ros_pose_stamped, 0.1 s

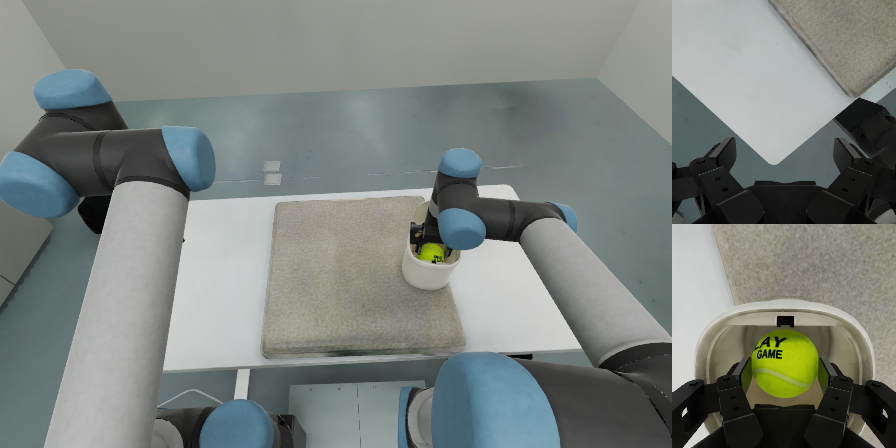R 403 -180 140, 0 0 -100, 19 98 0, 58. L 316 396 358, 1 0 -100, -65 -76 -1, 85. Camera -98 50 854, 64 2 -77, -1 -100 -3
right_pose: {position: {x: 0.4033, y: -0.1801, z: 0.1397}, orientation: {x: -0.094, y: -0.996, z: 0.001, w: 0.002}}
right_gripper: {position: 0.0577}
left_pose: {position: {x: 0.3155, y: 0.3960, z: 0.3576}, orientation: {x: -0.937, y: 0.348, z: -0.004, w: 0.002}}
left_gripper: {position: 0.0850}

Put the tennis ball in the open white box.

right_pose: {position: {x: 0.4044, y: -0.1803, z: 0.1386}, orientation: {x: -0.094, y: -0.996, z: 0.001, w: 0.001}}
right_gripper: {position: 0.0709}
left_pose: {position: {x: 0.3154, y: 0.3960, z: 0.3576}, orientation: {x: -0.937, y: 0.348, z: -0.004, w: 0.002}}
